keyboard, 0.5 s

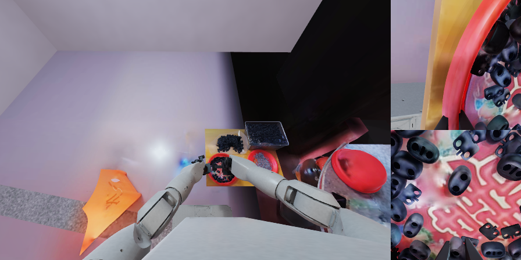R 221 1054 245, -1 100 -2, 3 2 100, 11. L 94 1078 249, 37 93 6, 91 -38 17, 7. Base. Camera 1106, 0 87 49, 100 0 0

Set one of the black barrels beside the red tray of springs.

R> d2 r3 s1 x5 L> x5
